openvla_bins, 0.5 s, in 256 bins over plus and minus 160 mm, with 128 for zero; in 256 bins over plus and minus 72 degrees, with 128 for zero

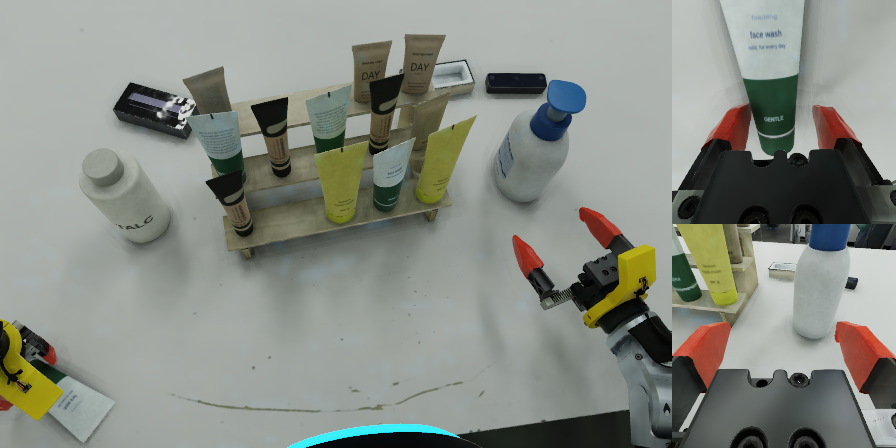R 253 7 602, -38 -75 54, 92 -35 17, 87. L -354 181 597, -7 52 85, -54 70 -47, 51. Camera 639, 0 -41 -91

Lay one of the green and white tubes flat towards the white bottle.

128 128 128 128 128 128 255 128 128 128 127 128 128 152
